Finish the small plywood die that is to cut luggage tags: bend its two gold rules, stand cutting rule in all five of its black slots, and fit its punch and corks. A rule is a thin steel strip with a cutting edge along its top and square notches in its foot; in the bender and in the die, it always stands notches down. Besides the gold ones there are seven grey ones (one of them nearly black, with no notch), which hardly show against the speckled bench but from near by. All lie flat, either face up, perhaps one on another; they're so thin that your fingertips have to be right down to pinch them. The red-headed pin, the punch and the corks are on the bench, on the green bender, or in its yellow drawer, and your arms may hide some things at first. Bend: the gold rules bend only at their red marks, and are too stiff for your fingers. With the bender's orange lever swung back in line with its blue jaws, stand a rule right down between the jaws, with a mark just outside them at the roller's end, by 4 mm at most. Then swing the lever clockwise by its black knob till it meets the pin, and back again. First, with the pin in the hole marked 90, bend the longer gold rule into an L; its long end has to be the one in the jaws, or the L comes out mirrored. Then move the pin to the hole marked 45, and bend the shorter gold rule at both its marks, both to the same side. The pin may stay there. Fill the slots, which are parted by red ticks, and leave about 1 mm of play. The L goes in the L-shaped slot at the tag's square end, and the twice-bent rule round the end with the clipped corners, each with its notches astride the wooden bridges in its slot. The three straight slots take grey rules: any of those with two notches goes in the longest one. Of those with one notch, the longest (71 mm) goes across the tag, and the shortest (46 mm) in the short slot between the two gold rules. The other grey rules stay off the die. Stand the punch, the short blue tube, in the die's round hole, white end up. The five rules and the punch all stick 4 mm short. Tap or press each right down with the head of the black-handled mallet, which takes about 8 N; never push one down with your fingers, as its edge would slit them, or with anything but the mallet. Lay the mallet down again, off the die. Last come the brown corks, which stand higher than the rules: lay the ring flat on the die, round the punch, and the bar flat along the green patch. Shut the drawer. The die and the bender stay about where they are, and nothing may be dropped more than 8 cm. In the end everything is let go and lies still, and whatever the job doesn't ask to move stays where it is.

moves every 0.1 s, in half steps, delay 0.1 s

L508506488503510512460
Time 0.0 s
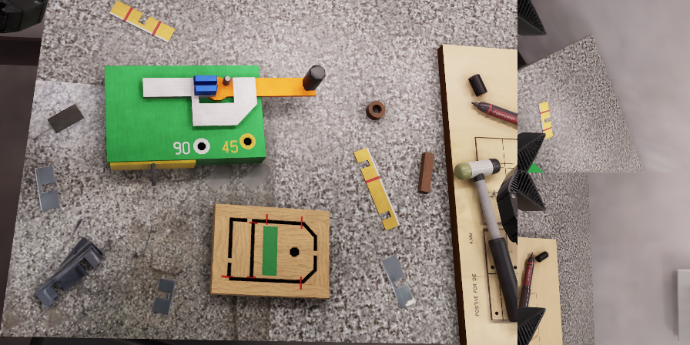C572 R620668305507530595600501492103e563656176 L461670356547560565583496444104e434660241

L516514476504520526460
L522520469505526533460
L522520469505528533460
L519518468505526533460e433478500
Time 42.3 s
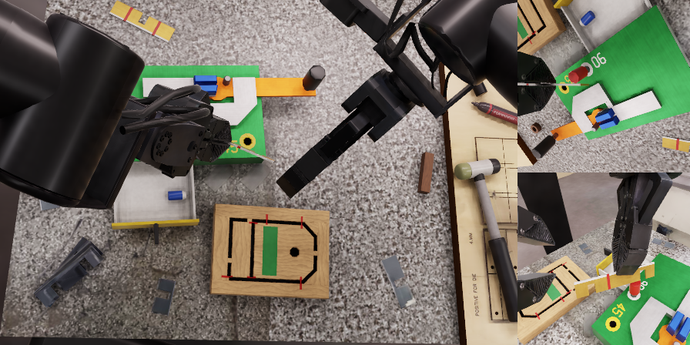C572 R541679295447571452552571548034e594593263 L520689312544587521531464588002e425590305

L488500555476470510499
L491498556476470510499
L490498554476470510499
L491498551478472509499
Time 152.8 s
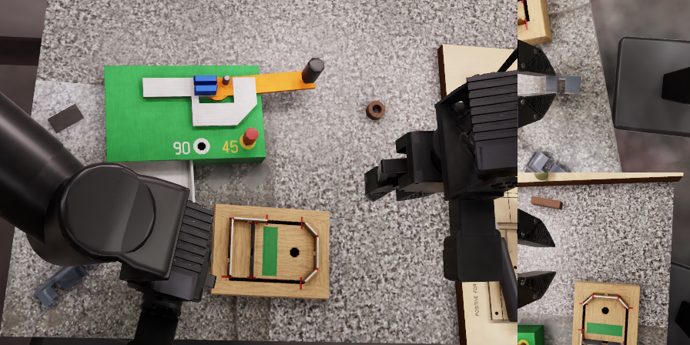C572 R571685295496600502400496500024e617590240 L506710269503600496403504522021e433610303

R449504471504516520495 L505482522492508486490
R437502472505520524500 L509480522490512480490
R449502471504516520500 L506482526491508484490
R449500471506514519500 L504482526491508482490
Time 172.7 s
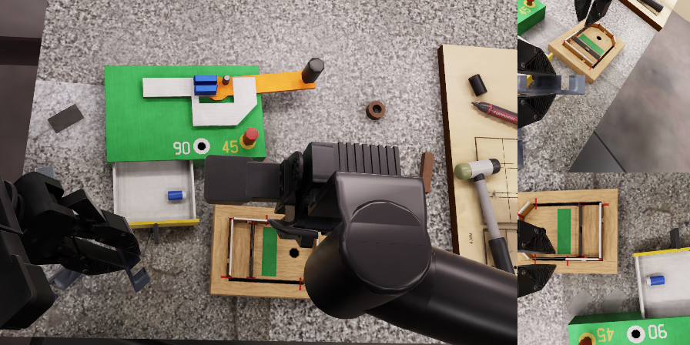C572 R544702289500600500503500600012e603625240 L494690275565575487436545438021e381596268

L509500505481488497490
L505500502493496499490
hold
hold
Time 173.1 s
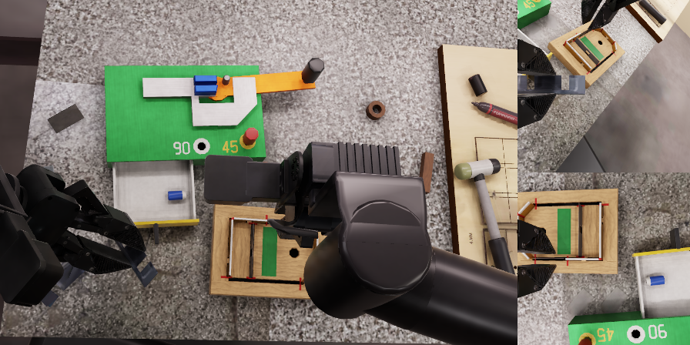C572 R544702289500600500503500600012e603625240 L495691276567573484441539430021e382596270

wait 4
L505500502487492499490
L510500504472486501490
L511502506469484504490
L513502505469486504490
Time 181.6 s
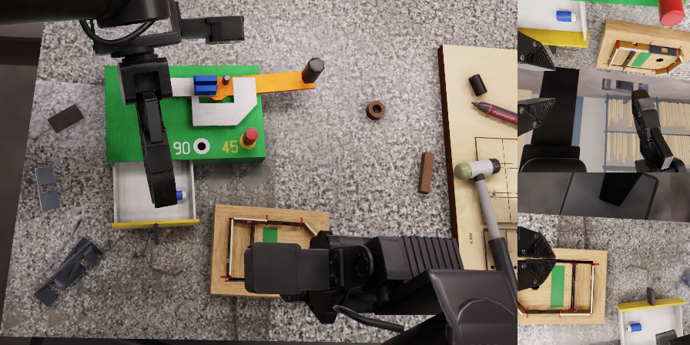C572 R543697268478598502501499600001e615627213 L504690290521534408508406467033e454611304

R510510498
R503514497
R503516497
R503516497
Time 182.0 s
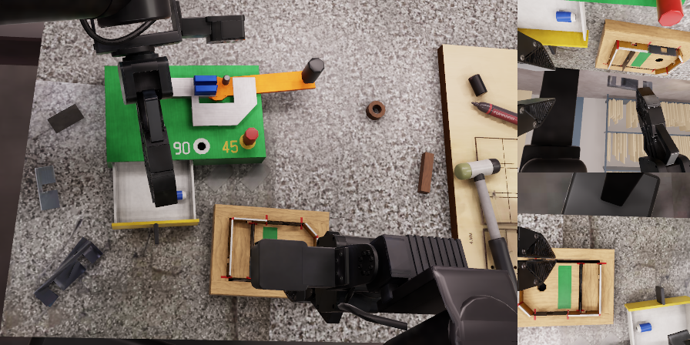C572 R545699268479598501503499600001e616627213 L504690290521534408507406467033e454610304

R503516497
R503514497
R503512497
R503508497
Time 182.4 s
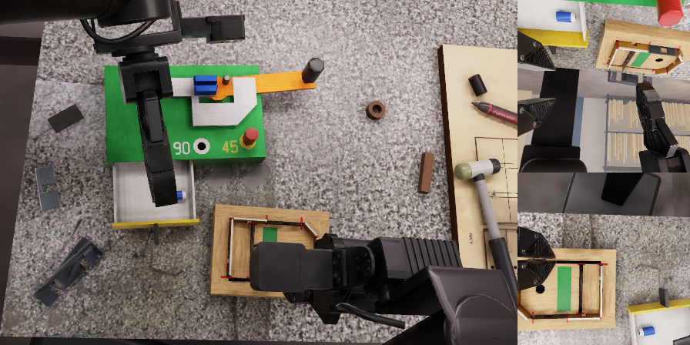C572 R545701268479598501503499600001e615628212 L504690290521534408507406467033e454610304

R504504498
hold
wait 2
R501504502
R500506504
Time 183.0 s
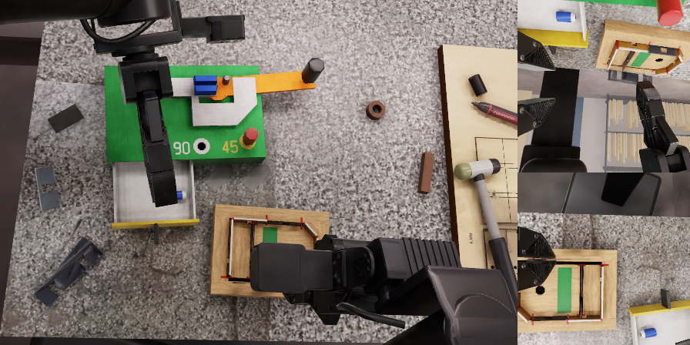C572 R545702268479598501503499600001e615628212 L504690290521534408507406467033e454610304

R499506507
R499506507498502501499
R498502505
R497500503
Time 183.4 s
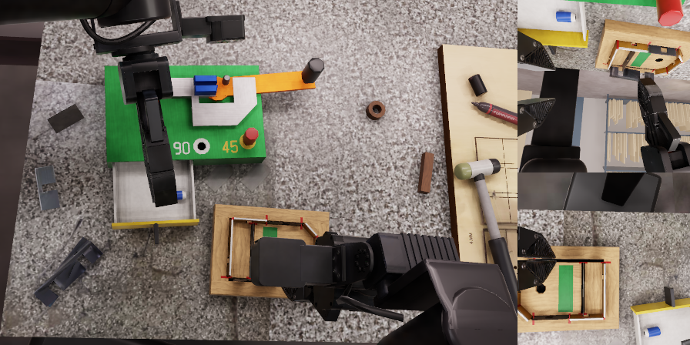C572 R546703269480598500504500600001e615628212 L504690290521534408507406467033e454610304

hold
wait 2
R496500502
R496502502
R496504500
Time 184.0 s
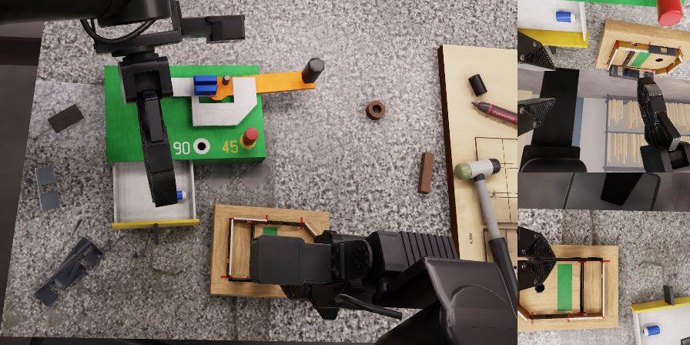C572 R545704269479598500504500600001e615629212 L504690290521534408507406467033e454610304

R496506500
R496506500
R496506500501500502499
R498508501501500508499
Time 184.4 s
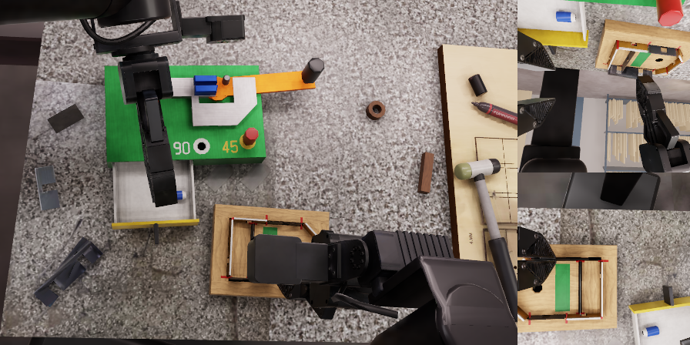C572 R545704269479598500504500600001e614629212 L504690290521534408507406467033e454610304

R504508498500500511499
R510506498500500506499
R508504499
R504502500
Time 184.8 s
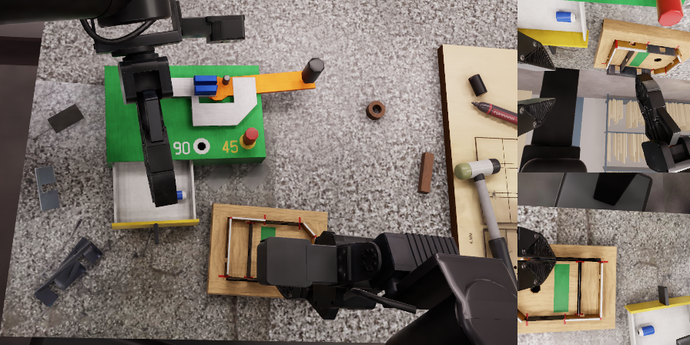C572 R544705269474596501503500600001e615629209 L504690290521534408507406467033e454610304

R504502500
R504502498
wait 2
R504504500 L501506502516500502488
R506506500 L500512504532502504488
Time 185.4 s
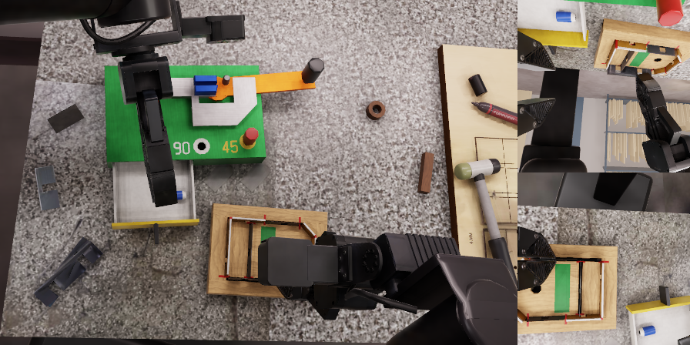C572 R544705269474596501503500600001e615629209 L504691290520536409508407465032e453609304

R504504500 L501502508535504505490
R504502500 L503500507535502505500
R502502499500502500514 L504502505534502503500
R502502499500502500512 L502502506534504503500
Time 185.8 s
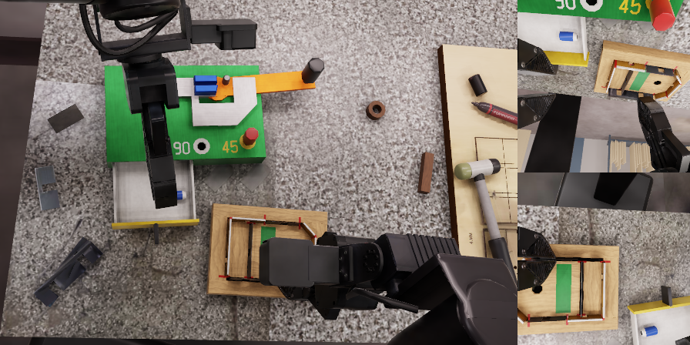C572 R545706269474596501503500600002e615628208 L504694292516559421511420442022e447602307

R502478499500500500510 L502504506535504505500
R500456500 L502504504535504505500
R500464504 L502504504534504503500e469500498
R500486504 L503504503534502503500e472506496
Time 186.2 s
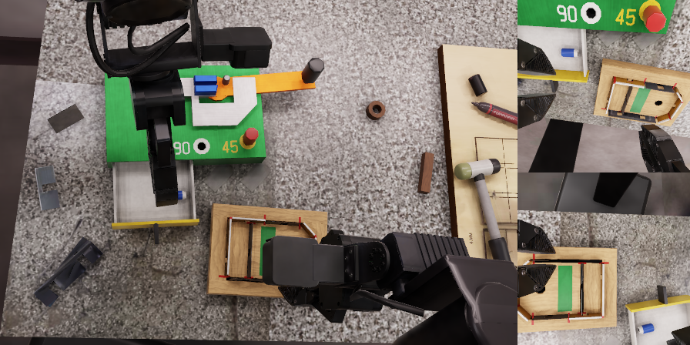C572 R545702269474596501504500600013e616627209 L504696294511579440512439422022e441598307

L505506496534502503500
L501508497535504505500
L500508500532504504500
L500510500532504504500
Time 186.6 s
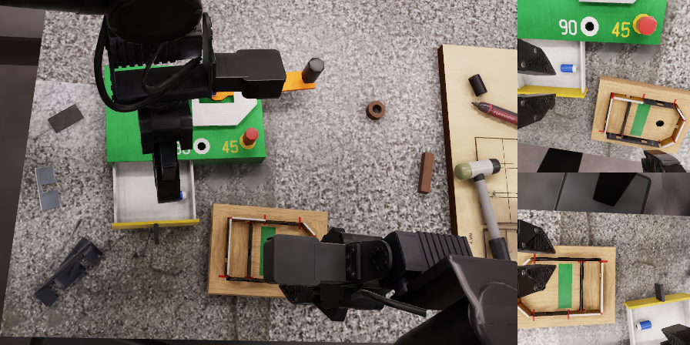C572 R545701269474596501504500600013e616627209 L505698296507593463513463408022e438599307

L499510498533504506500
L500510496533504506500e510492503
L501512497533504506500e515488505
L497512503531504507500
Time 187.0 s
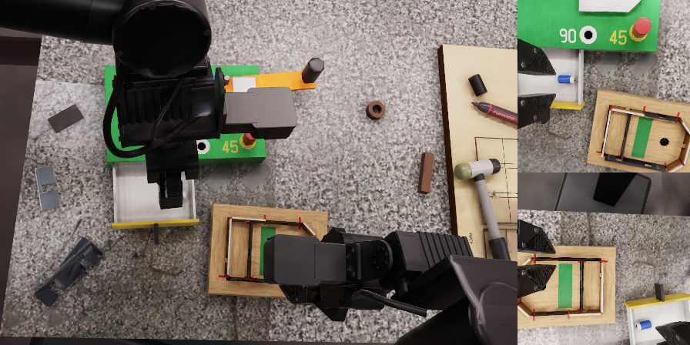C572 R545701269474596501504500600013e616627209 L505701297503599488512488402022e438599307

L499514498517504504500
L499516492
L498516496
L498516496503500501500
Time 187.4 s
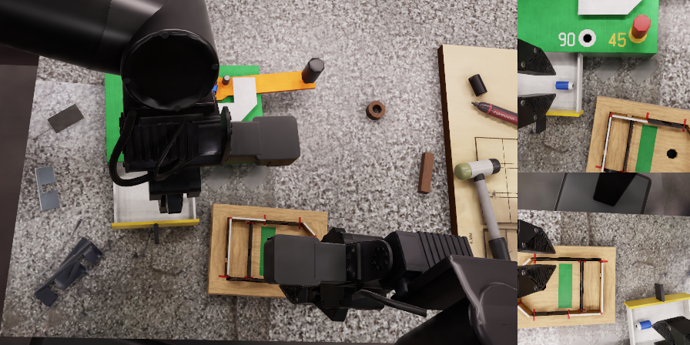C572 R545701269474596501504500600013e616627209 L505703297501600499510499401022e441600307

L499514498
L498514494
L498512496
L498508496
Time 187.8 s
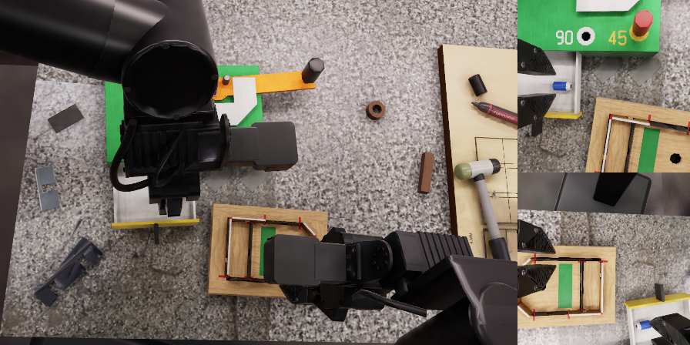C572 R545701269474596501504500600013e616627209 L505706297500600500511500401022e441601307

L499504498
L499500498
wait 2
L498508496
L497516497
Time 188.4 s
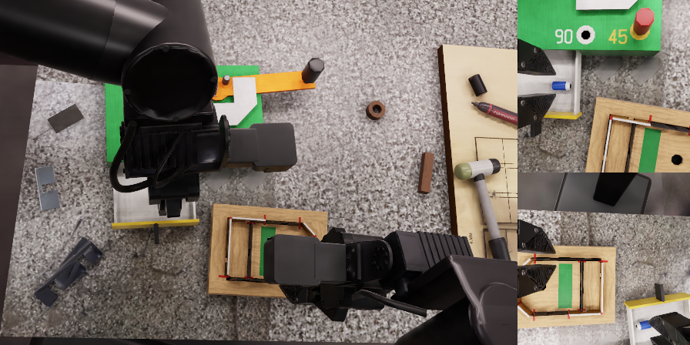C572 R545701269474596501504500600013e616627209 L505707297500600500511500401022e441602307

L497518497
L497510497
L497510497500502500500
L497512499
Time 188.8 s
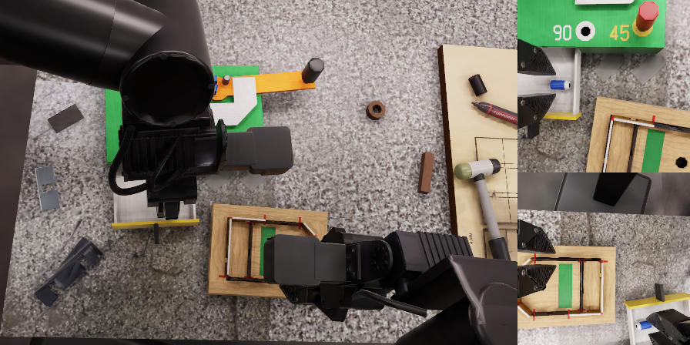C572 R545701269474596501504500600013e616627209 L504709297500600500510500401022e441603306

L496514495
L497514497
L497510499500502500478
L499504498500502500478
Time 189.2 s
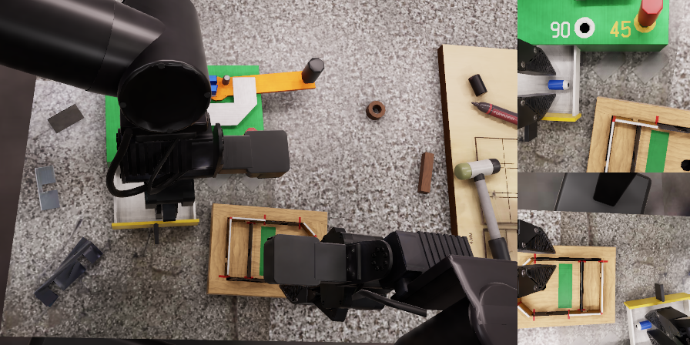C572 R545701269474596501504500600013e616627209 L504711297500600501509500400018e441604306

L499500498498500501486
L498500496498500501490
L499500498500500500490
L499500498500500500490
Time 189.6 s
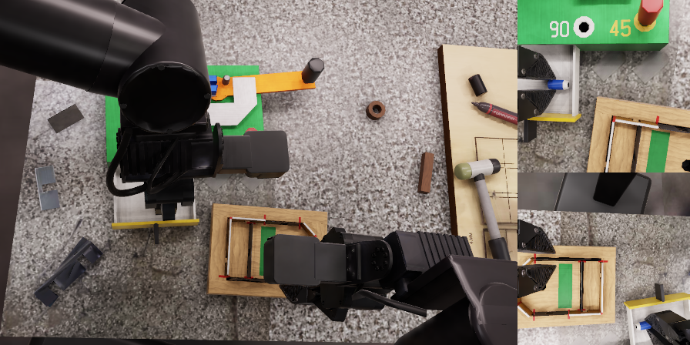C572 R545701269474596501504500600013e616627209 L504712297500600500509500400011e441604306

hold
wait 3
L499484498
L499466498
L520464501503502486490
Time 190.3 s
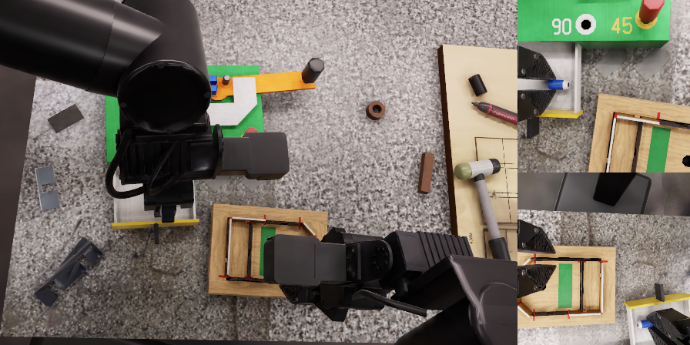C572 R545701269474596501504500600013e616627209 L504710296500600499509499400011e440604306

L540472498504502472490
L548480491502500467490
L551482488501500465490
L552484485502500462490
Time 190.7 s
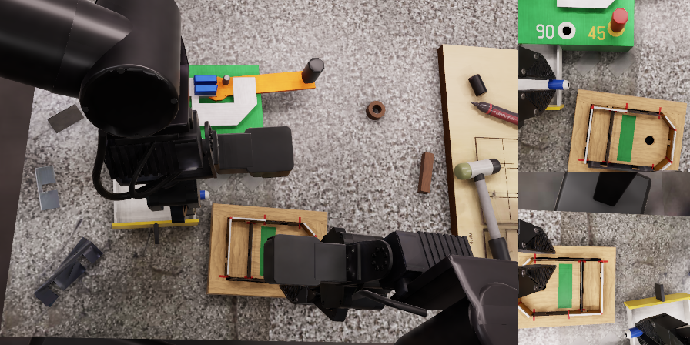C572 R545701269474596501504500600013e616627209 L513704296519598502508500400011e432603305

L551484483502500462490
L548484480500500463490
L549484482500502463490e451536470
L549486482501502465490e457540468
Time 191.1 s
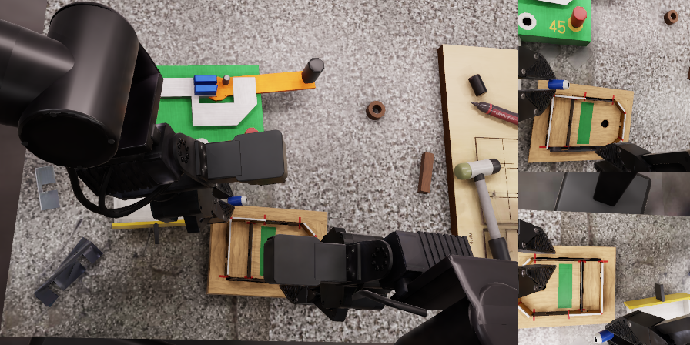C572 R545701269474596501504500600013e616627209 L525700293546589503507500400011e422607301

L550488479500500463490
L550488479500500463490
L545492479501500465490
R514478514499498503512 L538496482499500470490
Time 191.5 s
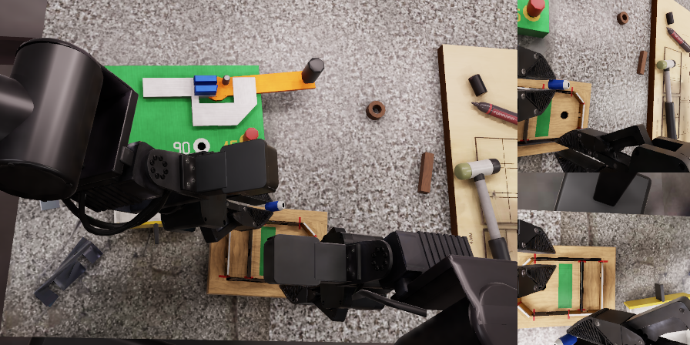C572 R545701269474596501504500600013e617627209 L537696291569572505506501400011e415614295

R527456528500496504512 L531500485499500477490
R541444546503498503509 L529498490502500478490
R527464530 L518500491499500487490
R527464530503498501500 L517502489499500487490
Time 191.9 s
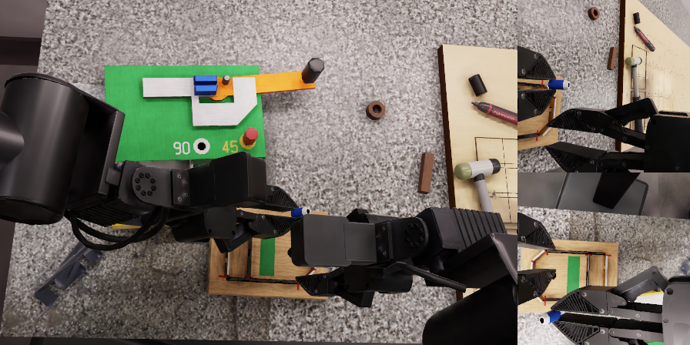C572 R549693273471596500501501600024e619623209 L544694289581559505506500400011e414620291

R529454529500496504500 L531492492502502478490
R541444546502498504500 L533496486501502476490
R528464532 L518504491499500487490
R525466529503500501500 L520500490499500487490
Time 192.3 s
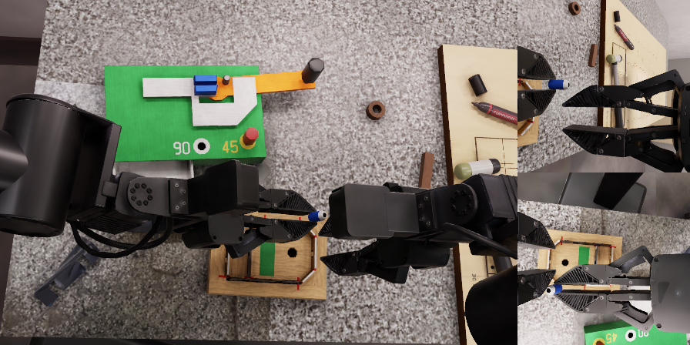C572 R555684279468595499498501600024e621618210 L549692287588547505505500400011e415625289

R523464523502496504500 L527492493501502482490
R526464532 L526496489499502483490e511534480
R523470525501500502500 L523498493501500487490e509532479
R514480518 L515500494501500491490
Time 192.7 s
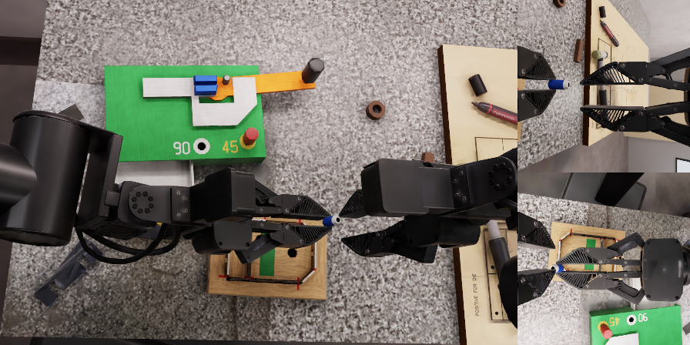C572 R559678283467594498496501600024e622616211 L554690286593537504504500400011e416629287

R505500511 L507502495
R495514504
R493518503
R492518501
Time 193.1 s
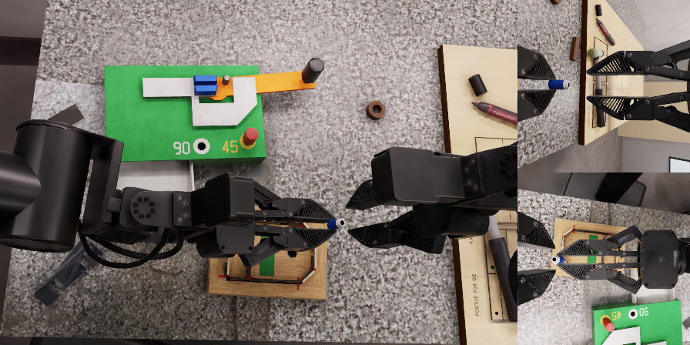C572 R560677285466594499497500600024e622615212 L555691285594534504504500400011e417631285

R494516500
R492516501
R492516501501498502500
R492514501
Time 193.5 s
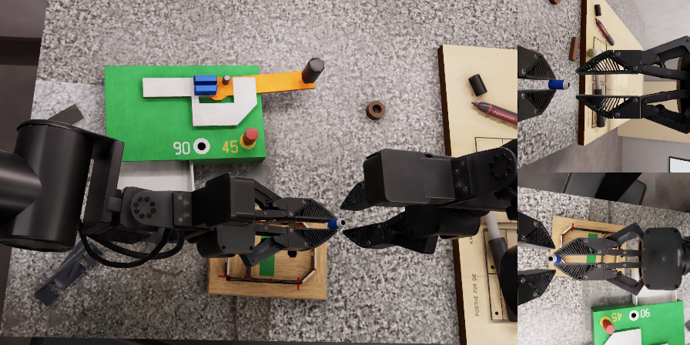C572 R559680285466594499497500600024e622617212 L555690285594534504504500400011e417631285

R496510500
R497504499
R498502501
hold
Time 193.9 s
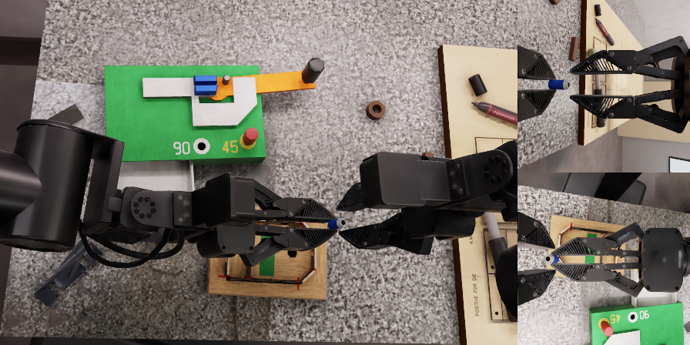C572 R559681285466594499496500600024e621617212 L555690285594534504504500400011e417631285

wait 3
R496508500
R494514500
R493516499
R493514499
R493514499
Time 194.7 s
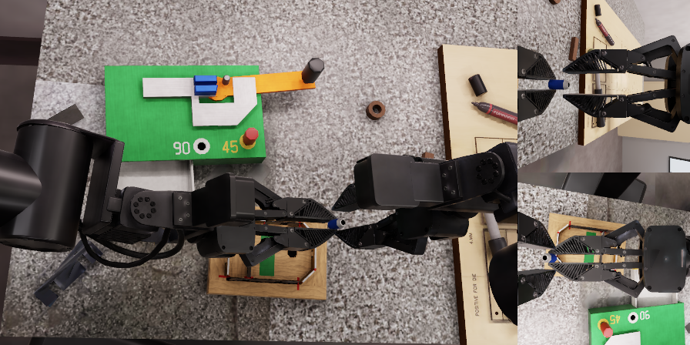C572 R558683286466594499496500600024e621618212 L555690285594534504504500400011e417631285

R495514498
R497510497500500500475
R497504499500500500475
R497502499500500500484
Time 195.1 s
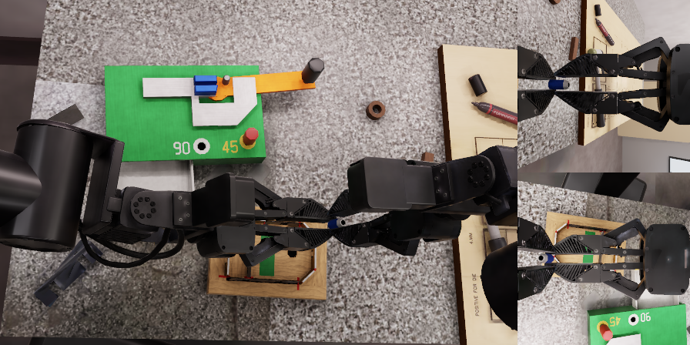C572 R557685285466594499496500600014e621619212 L555690285594534504504500400011e417631285

R498500501500500500489
R498500501500500500489
R498500501500500500489
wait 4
L500498500500500500520
L500498500500500500520
L500500500500500500516
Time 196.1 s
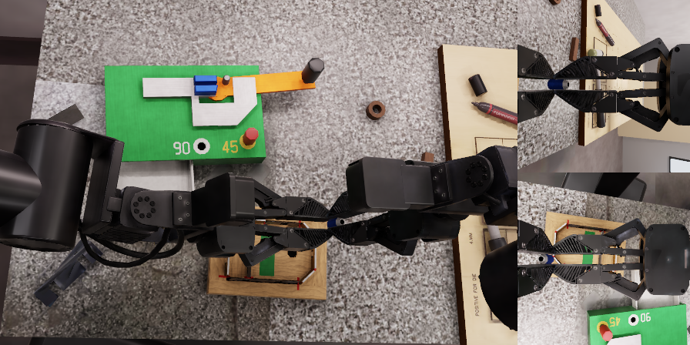C572 R557686285466594499496500600012e620619212 L555690285594534504504500400018e417631285

L499502503500498500507
hold
hold
hold
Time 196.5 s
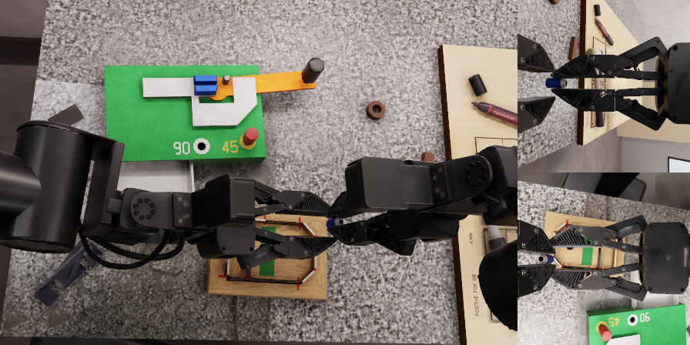C572 R557686285466594499496500600012e620619212 L555690285594534504505500400029e417631285

hold
L496500502
L492498501
L470490500
L450484499
L440484501
L438482502
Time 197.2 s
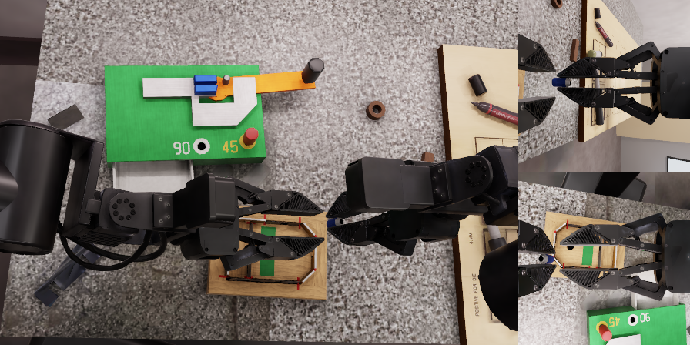C572 R557686285466594499496500600012e620619212 L549687284594533504505500400029e411628284

L434490501499500518500
L431498500498500531500
R489520489498504486490 L432490504500500532500e452446494
R477540481499506472490 L431492507501500534500e460452493
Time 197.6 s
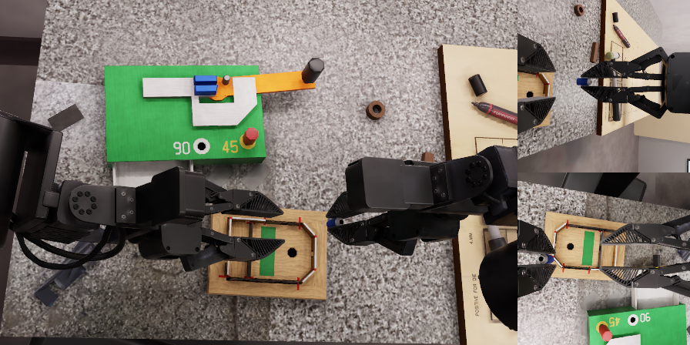C572 R558686286468595500498500600012e620620214 L536687283588547503504499400029e402619283

R451548470499504470490 L432492504500500537500
R453548470498504468490 L435490505502500536500
R456548471497502473490 L438488506501500534500
R461548473498502475490 L436490507501500534500
